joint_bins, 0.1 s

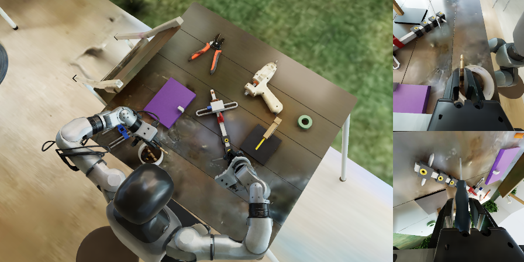R joints -87 -71 62 0 -22 -42 46, 322 -84 124, 34 44 -83, 1 88 48, 27. L joints -92 105 -108 -15 -58 -14 -57, 198 146 78, 1 -78 -63, -100 -4 3, 7. Camera 51 -151 1237, 23 19 -96, 61 -79 -1

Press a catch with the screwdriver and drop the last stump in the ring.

135 121 128 122 137 136 127 0 133 126 125 138 132 114 120 0
